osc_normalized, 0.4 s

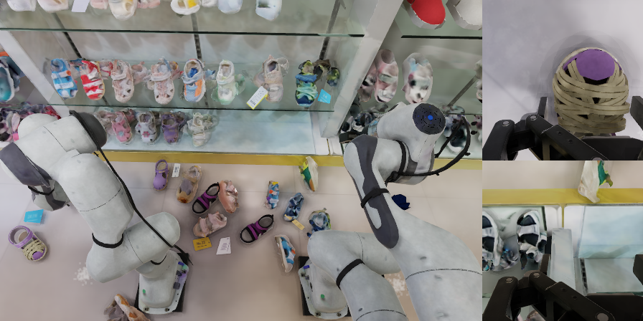R 347 -364 405, 48 0 -87, 1 100 0, 88. L 291 751 13, 4 6 -100, -78 63 0, 87. Camera -192 9 1108, 54 1 -84, 3 -100 0

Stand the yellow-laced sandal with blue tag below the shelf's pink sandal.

[0.000, 0.000, 0.000, 0.000, 0.000, 0.000, -1.00, 0.001, -0.001, 0.001, 0.000, 0.000, 0.000, -0.99]
